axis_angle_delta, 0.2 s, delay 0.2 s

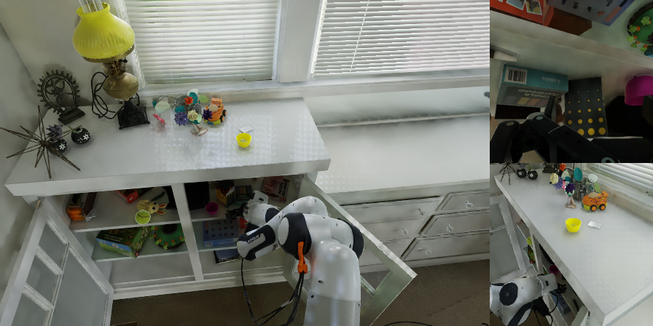R 753 -115 -329, 74 12 -67, -14 99 3, 87. Camera -16 192 793, 64 -29 -71, -41 -91 1

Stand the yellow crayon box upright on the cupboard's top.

position: 2.8 -0.3 0.0; rotation: -0.34 -0.80 0.49 3.4
